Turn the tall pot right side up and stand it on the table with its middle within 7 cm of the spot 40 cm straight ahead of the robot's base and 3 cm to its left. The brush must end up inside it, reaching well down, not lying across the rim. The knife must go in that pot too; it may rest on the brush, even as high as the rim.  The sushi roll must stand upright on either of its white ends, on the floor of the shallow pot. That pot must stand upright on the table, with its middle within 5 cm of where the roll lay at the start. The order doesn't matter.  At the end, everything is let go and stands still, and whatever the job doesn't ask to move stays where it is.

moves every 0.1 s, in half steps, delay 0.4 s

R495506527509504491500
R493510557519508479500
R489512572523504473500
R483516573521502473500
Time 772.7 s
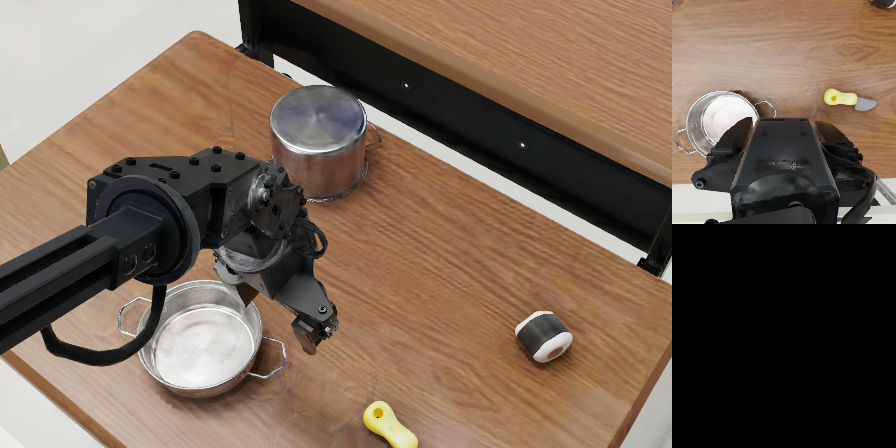C553 R488627325513598513422502563052

R483516569521502477500
R482516565519500477500
R484514563517502478500
R482510565517502480500
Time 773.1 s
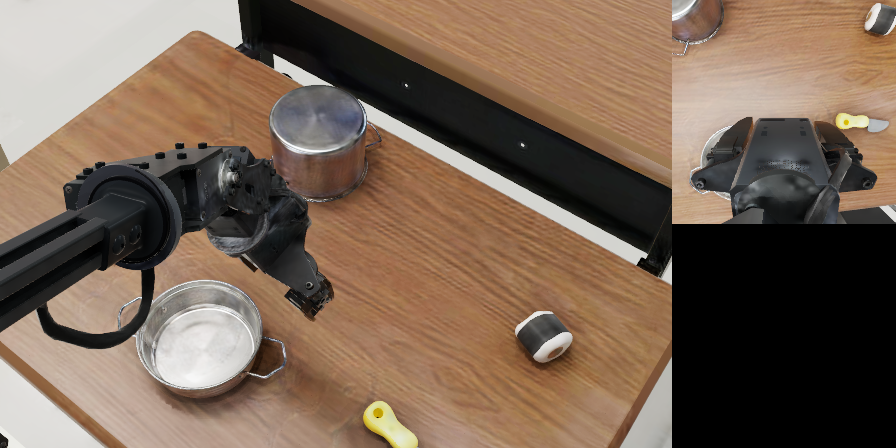C553 R488629336530592525430504571052

R483512567519502479500
R483512569521502477500
R483514573521504475500
R484514577522506471500
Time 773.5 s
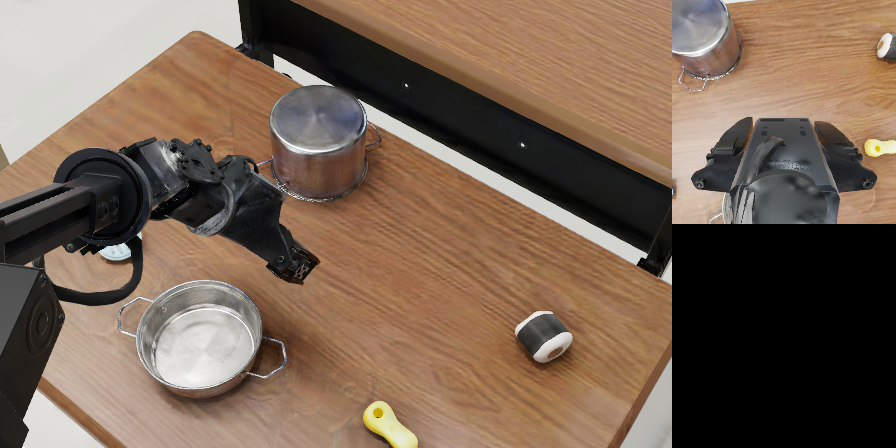C553 R487632347545583534435505575052

R487510552514502480500
R484512546512502484500
R491504552518506482500
R489506554516502482500
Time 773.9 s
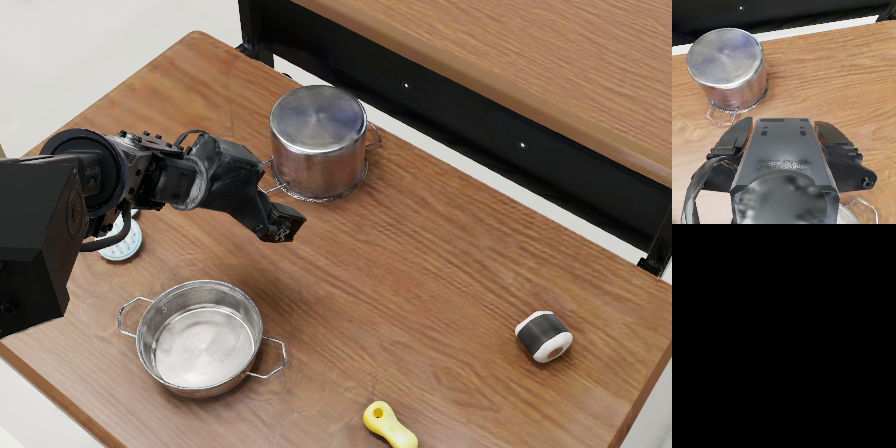C553 R485635360560568543439502580052

R489504538510500487500
R492500531511502489500
R492498531511502489500
R492498529511502489500
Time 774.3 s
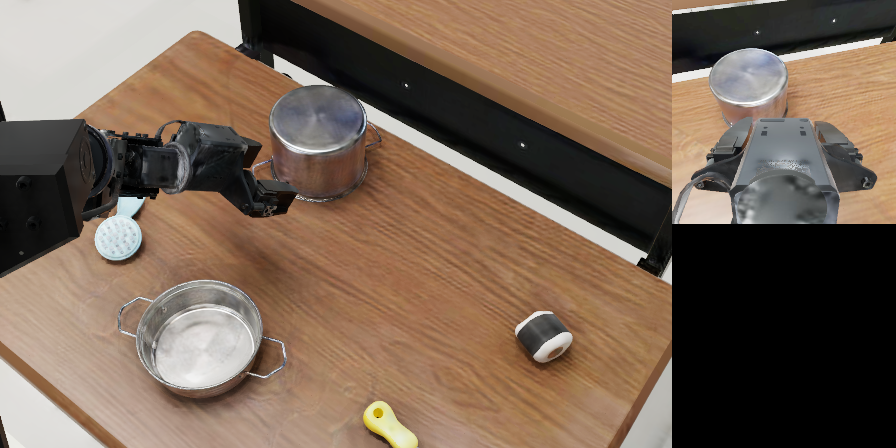C553 R483637368567558546442502581052

R493498525509502491500
R493498523509500493500
R493496523509500491500
R495496523509500491500
